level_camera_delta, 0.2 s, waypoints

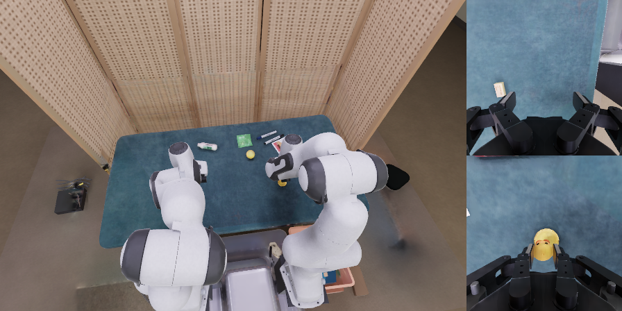R 239 1127 637, 1 100 1, 13 1 -99, 28. L -212 1029 519, 0 100 -1, 13 -1 -99, 85. Camera 1198, -2 82 57, 100 2 0

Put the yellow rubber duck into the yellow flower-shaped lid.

R508503499499499502472 L500500500
